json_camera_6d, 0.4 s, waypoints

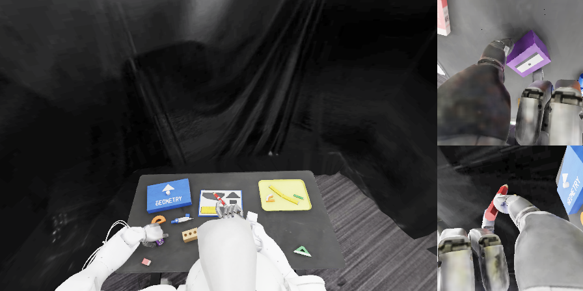R 13 270 1016, -37 -74 56, 49 36 79, 9, tips -40 -88 194, -40 -103 194, -22 -77 99, -3 -78 93, 16 -85 82. L -329 517 1161, -7 55 83, 74 -53 41, 47, tips -54 64 200, -53 121 198, -28 75 100, -8 77 94, 9 86 86. Camera 1231, -3 -66 -75
{"right": {"position": [0.013, 0.270, 1.016], "rotation": [0.789, -0.568, -0.234, 0.492, 0.356, 0.795], "gripper": 0.009, "thumb": [-0.040, -0.088, 0.194], "index": [-0.040, -0.103, 0.194], "middle": [-0.022, -0.077, 0.099], "ring": [-0.003, -0.078, 0.093], "little": [0.016, -0.085, 0.082]}, "left": {"position": [-0.329, 0.517, 1.161], "rotation": [-0.670, -0.645, 0.367, 0.739, -0.534, 0.411], "gripper": 0.047, "thumb": [-0.054, 0.064, 0.200], "index": [-0.053, 0.121, 0.198], "middle": [-0.028, 0.075, 0.100], "ring": [-0.008, 0.077, 0.094], "little": [0.009, 0.086, 0.086]}}

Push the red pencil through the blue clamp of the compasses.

{"right": {"position": [0.013, 0.270, 1.016], "rotation": [0.789, -0.568, -0.234, 0.492, 0.356, 0.795], "gripper": 0.000, "thumb": [-0.040, -0.087, 0.194], "index": [-0.040, -0.102, 0.194], "middle": [-0.022, -0.077, 0.099], "ring": [-0.003, -0.078, 0.093], "little": [0.016, -0.085, 0.082]}, "left": {"position": [-0.305, 0.465, 1.140], "rotation": [-0.793, -0.525, 0.310, 0.607, -0.630, 0.485], "gripper": 0.058, "thumb": [-0.055, 0.061, 0.200], "index": [-0.055, 0.125, 0.199], "middle": [-0.028, 0.075, 0.100], "ring": [-0.008, 0.077, 0.094], "little": [0.009, 0.086, 0.086]}}
